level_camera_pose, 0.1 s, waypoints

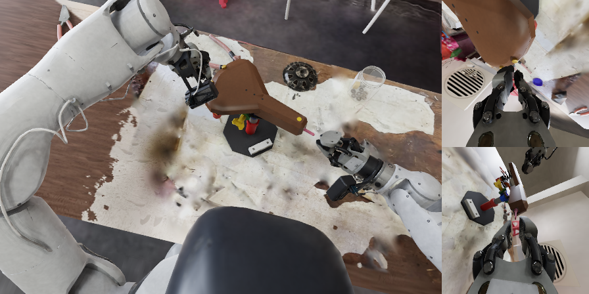R 260 651 241, -82 4 57, 21 -91 37, 16. L -43 599 407, 42 88 19, -86 46 -22, 0. Camera 868, 0 95 32, 100 0 0
R565663310418504557521409537016 L489650352542588519414546478000

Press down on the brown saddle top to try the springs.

R567663309418504557521409537017 L489650352543588519414546478000
